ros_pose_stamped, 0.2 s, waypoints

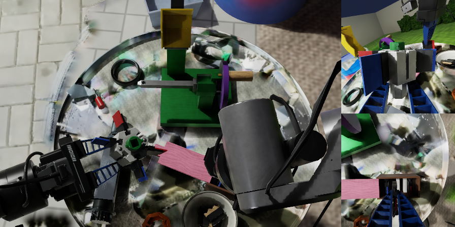R 318 -83 101, 24 -9 -97, -35 -94 0, 9. L 348 133 115, 44 -90 -9, -88 -40 -26, 30. Camera 126 34 797, 41 1 -91, 3 -100 0
right_pose: {position: {x: 0.3176, y: -0.0833, z: 0.1007}, orientation: {x: 0.976, y: -0.176, z: 0.125, w: 0.023}}
right_gripper: {position: 0.0088}
left_pose: {position: {x: 0.3478, y: 0.1327, z: 0.1153}, orientation: {x: 0.568, y: -0.471, z: 0.615, w: 0.279}}
left_gripper: {position: 0.0299}

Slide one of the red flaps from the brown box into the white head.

right_pose: {position: {x: 0.3184, y: -0.0825, z: 0.1066}, orientation: {x: 0.976, y: -0.176, z: 0.127, w: 0.023}}
right_gripper: {position: 0.0000}
left_pose: {position: {x: 0.3477, y: 0.1327, z: 0.1154}, orientation: {x: 0.568, y: -0.471, z: 0.615, w: 0.279}}
left_gripper: {position: 0.0000}
